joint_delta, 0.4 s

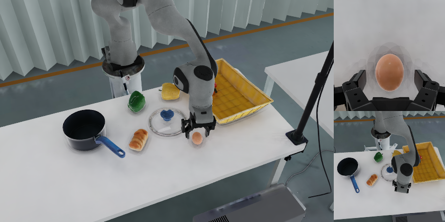R joints 5 45 2 -90 -3 136 -20, 691 78 41, -1 0 -100, -30 -95 1, 70. Camera 1455 -422 1050, -65 31 -69, 43 90 0

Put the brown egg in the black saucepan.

R499519502510498509498460
